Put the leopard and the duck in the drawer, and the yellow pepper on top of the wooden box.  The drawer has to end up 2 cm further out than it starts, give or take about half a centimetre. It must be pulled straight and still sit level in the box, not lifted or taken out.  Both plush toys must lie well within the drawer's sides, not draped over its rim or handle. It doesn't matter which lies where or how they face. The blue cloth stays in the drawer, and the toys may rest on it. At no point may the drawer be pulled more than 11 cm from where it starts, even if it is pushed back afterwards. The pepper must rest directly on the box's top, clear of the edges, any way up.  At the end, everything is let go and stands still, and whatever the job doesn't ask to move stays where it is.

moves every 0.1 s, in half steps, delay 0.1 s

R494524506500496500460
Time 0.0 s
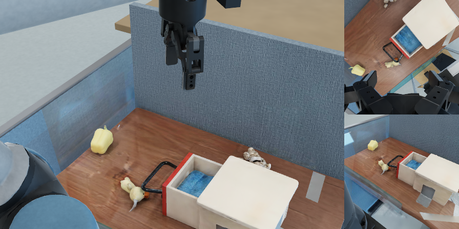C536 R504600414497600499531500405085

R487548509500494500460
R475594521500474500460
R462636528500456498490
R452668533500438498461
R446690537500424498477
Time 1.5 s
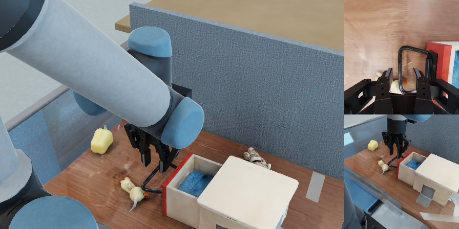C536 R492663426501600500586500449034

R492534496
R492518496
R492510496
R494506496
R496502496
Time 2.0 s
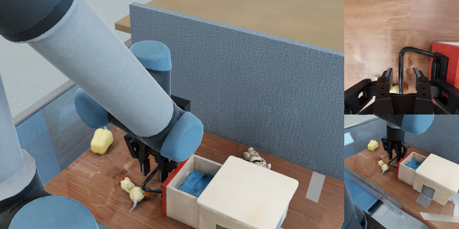C536 R491669426500600500587500450034

R498500498
hold
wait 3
R494498506502500498491
R487498509502500498491
R481498513502500498482
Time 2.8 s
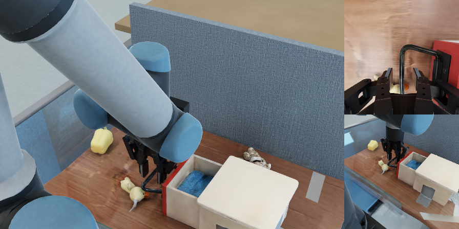C536 R490669425500600499587500450034

R475500515500500500482
R473500517500500500487
R473500517500500500489
R479500515
R487500511
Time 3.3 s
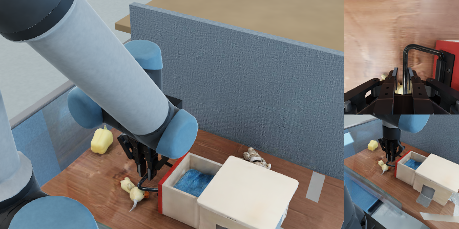C536 R487669427500600500587500451016

R494500508
R498500506
hold
hold
hold
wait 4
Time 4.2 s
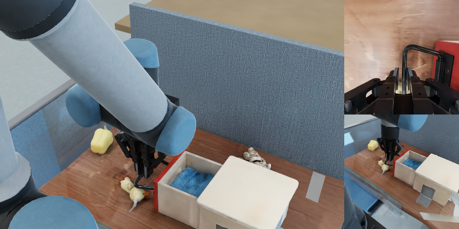C536 R485669428500600500587500451014

hold
R500484498500500500507
R500470498500500500507
R490450497502520498507
R482436495506538496507
R474438495511580491500
R470446494515616487500
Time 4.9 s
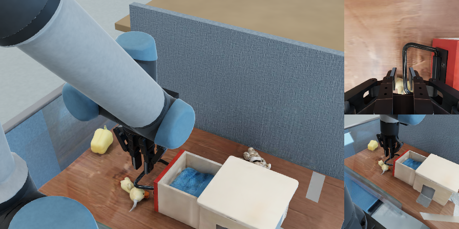C536 R485664428501600501583500445021

R468458492515644481523
R466468490513662477523
R464476490509670472523
R462480490506678470523
R459488488500688468511
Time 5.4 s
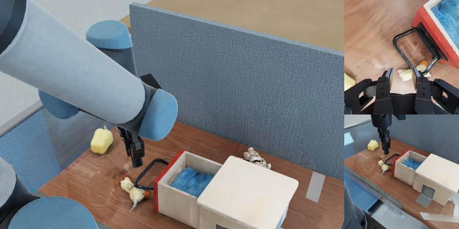C536 R480658428511599503531499405038

R457492486496696466500
R463514484494678468500
R469532480492658472500
R475532483493626476500
R483530485493592482500
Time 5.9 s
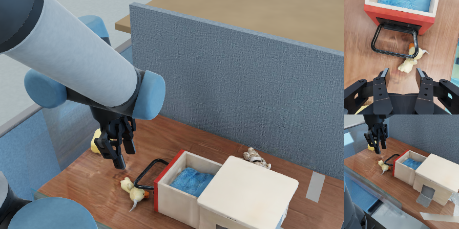C536 R476658426520597489460498408044

R489520489495558486500
R494512494496532492500
R498506496498514496500
R500502496500506498500
hold
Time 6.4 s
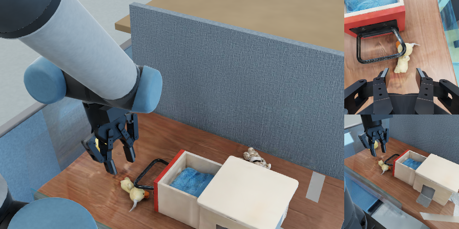C536 R474661425521596480433500426044

hold
hold
R504516494498500500500
R506532492498500498500
R511548491
R513560487
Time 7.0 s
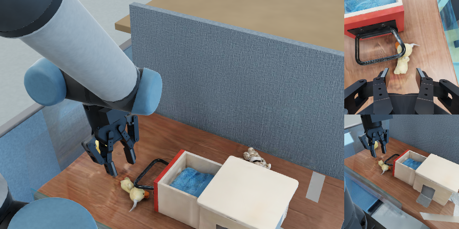C536 R474663425522595480432500426044

R515564487
R515564485
R513550487
R511538491
R506524492498500500460
